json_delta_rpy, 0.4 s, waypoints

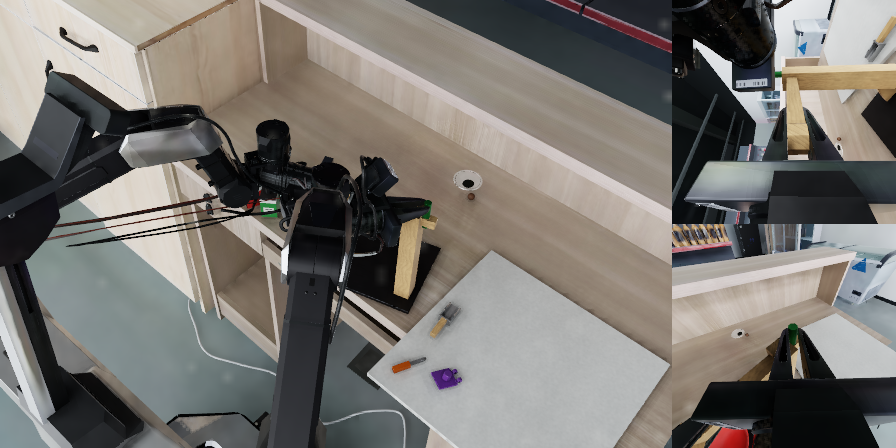R 508 -167 260, 86 -50 -14, -50 -86 0, 11. L 490 -60 221, 33 -94 0, 0 0 -100, 18. Camera -151 -547 1073, 50 43 -75, 65 -76 0

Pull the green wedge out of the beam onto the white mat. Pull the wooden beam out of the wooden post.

{"right": {"position": {"x": -0.7, "y": 0.5, "z": 5.1}, "rotation": {"roll": 0.2, "pitch": -0.4, "yaw": 0.0}, "grip": 0.00}, "left": {"position": {"x": 0.0, "y": 0.0, "z": -0.1}, "grip": 0.00}}
